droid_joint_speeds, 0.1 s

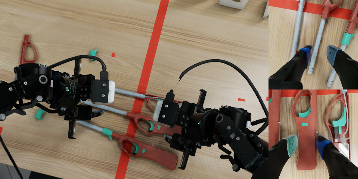R joints 35 36 -77 63 18 39 -8, 248 -87 15, 2 50 -86, 100 -6 0, 29. L joints -31 -39 70 77 -24 -32 21, 259 71 41, 15 -51 -85, -98 -18 -6, 24. Camera 58 -54 902, 28 7 -96, 24 -97 0

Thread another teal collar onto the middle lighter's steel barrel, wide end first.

[0.00, 0.00, 0.00, 0.00, 0.00, 0.00, 0.00, 0.81, 0.61, -0.63, -0.37, 0.85, -0.58, 1.11, 0.40, 0.73]
